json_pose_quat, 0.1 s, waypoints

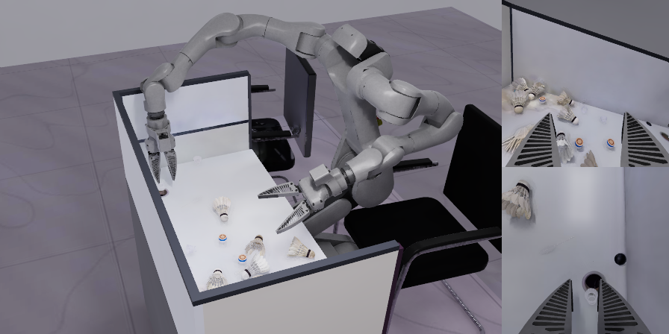R 584 -208 74, -1 11 -99, 100 1 -1, 46. L 362 246 197, 94 -3 -33, 8 -95 31, 119. Camera 846 1424 1231, -28 -78 -56, -94 34 0
{"right": {"position": [0.584, -0.208, 0.074], "rotation": [0.043, -0.702, -0.710, -0.033], "gripper": 0.046}, "left": {"position": [0.362, 0.246, 0.197], "rotation": [0.106, 0.806, 0.122, 0.569], "gripper": 0.119}}

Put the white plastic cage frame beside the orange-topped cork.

{"right": {"position": [0.592, -0.239, 0.073], "rotation": [0.009, -0.714, -0.700, -0.011]}, "left": {"position": [0.363, 0.246, 0.198], "gripper": 0.118}}
